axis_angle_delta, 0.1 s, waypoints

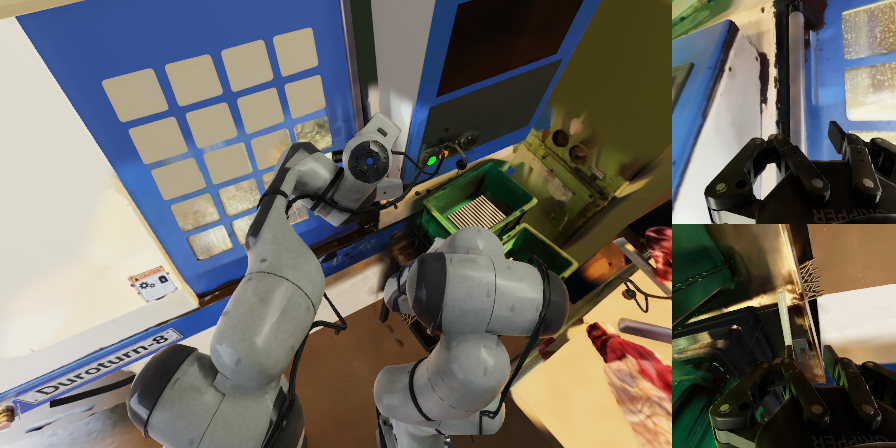R 402 -313 73, 34 -9 -94, -16 98 -15, 40. L 557 -107 499, 74 -6 -67, -1 99 -10, 52. Camera -101 -21 1164, 55 -1 -83, -7 -100 -3

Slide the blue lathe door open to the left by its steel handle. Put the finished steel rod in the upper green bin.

right position: -0.5 -1.8 -1.5; rotation: -0.43 0.90 -0.04 1.2; gripper: 4.0
left position: 2.4 -0.8 -0.7; rotation: -0.49 -0.86 -0.16 0.9; gripper: 5.2
